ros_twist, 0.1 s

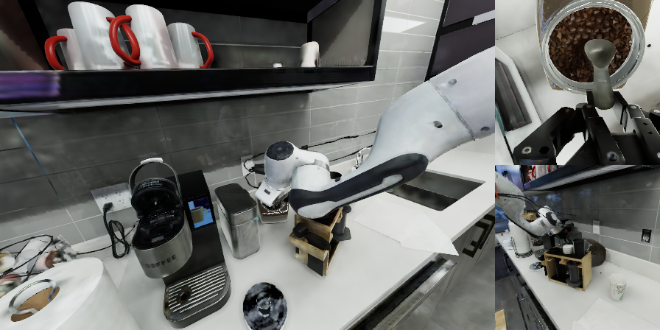R 659 257 154, 49 -20 -85, -36 -93 1, 28. Camera 147 519 550, 90 -26 -34, -31 -94 -11

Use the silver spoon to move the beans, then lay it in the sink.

twist: {linear: {x: 0.015, y: -0.010, z: 0.046}, angular: {x: 0.23, y: 0.49, z: -0.21}}
gripper: {position: 0.000}
